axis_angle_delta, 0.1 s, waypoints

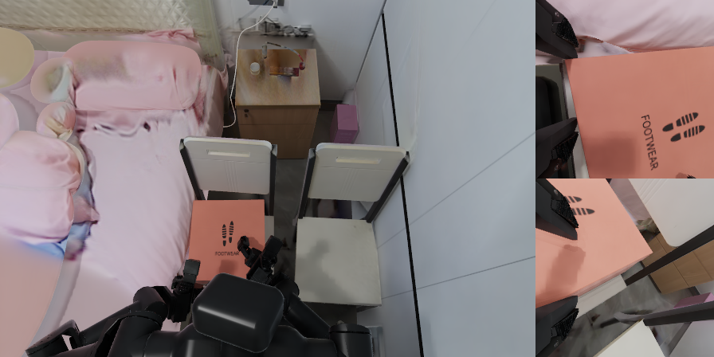R 378 3 129, 68 9 -73, -30 -87 -38, 82. L 226 215 108, 43 -2 -90, -13 -99 -4, 82. Camera 59 -44 1442, 41 1 -91, 5 -100 1

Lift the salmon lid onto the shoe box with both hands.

right position: -1.3 1.3 -1.4; rotation: 0.41 0.62 0.67 1.9
left position: 0.7 -0.8 -0.4; rotation: -0.79 -0.61 0.05 2.0
